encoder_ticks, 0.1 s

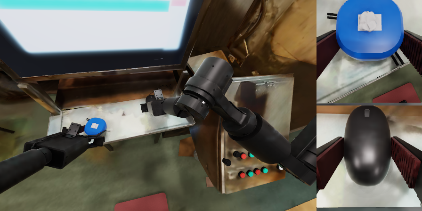R joints -55 80 71 -97 13 92 44, 577 -123 35, 52 5 -85, 9 -100 -1, 58. L joints 49 80 -40 -101 -13 84 -60, 496 123 32, 52 -22 -83, -39 -92 0, 73. Camera 293 -39 544, 47 -18 -86, -19 -98 10
1428,2957,2859,946,2191,3089,2550,58,2608,2961,1588,896,1903,3005,1365,73

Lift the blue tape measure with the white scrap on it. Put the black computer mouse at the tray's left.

1422,2936,2862,934,2227,3072,2511,44,2635,2908,1569,862,1866,2960,1425,58
